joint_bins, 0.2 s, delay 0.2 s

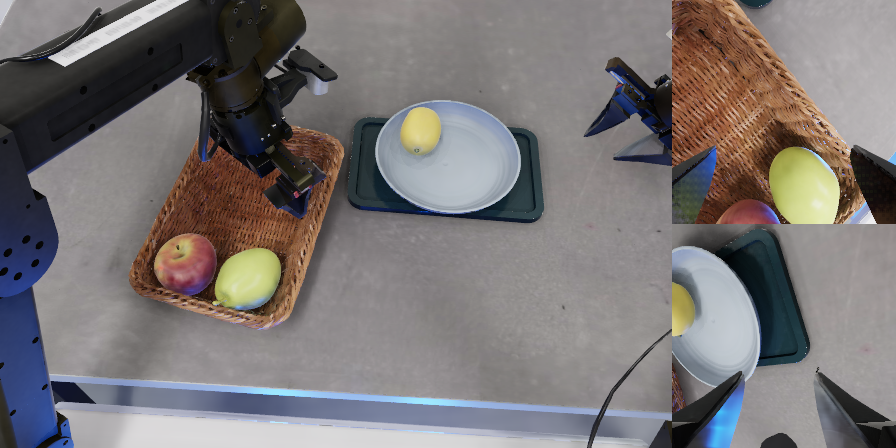R joints -10 110 96 -68 -30 14, 404 -297 134, 18 46 -87, -36 -79 -49, 43. L joints -29 109 98 -74 11 20, 312 91 138, -5 -20 -98, -76 -63 16, 84. Camera -109 2 720, 54 3 -84, 5 -100 0

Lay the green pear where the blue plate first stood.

128 128 128 128 128 128 132 130 124 124 123 128 135 254
